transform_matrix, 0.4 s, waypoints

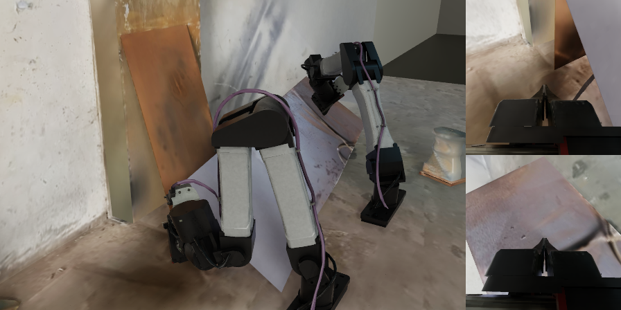R 356 -680 94, -5 -76 -65, -77 45 -46, 0. L 337 235 45, 84 -50 -20, -51 -86 2, 0. Camera -260 922 631, 50 -78 -39, -84 -54 -1
right matrix: -0.639 -0.768 -0.047 0.356 -0.479 0.445 -0.757 -0.680 0.602 -0.461 -0.652 0.094; gripper: 0.000
left matrix: 0.180 -0.506 0.843 0.337 -0.079 -0.862 -0.500 0.235 0.980 0.023 -0.195 0.045; gripper: 0.000

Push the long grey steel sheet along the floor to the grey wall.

right matrix: -0.621 -0.782 0.049 0.383 -0.571 0.409 -0.712 -0.667 0.537 -0.470 -0.701 0.079
left matrix: 0.134 -0.616 0.776 0.327 -0.113 -0.788 -0.606 0.200 0.984 -0.006 -0.175 0.048
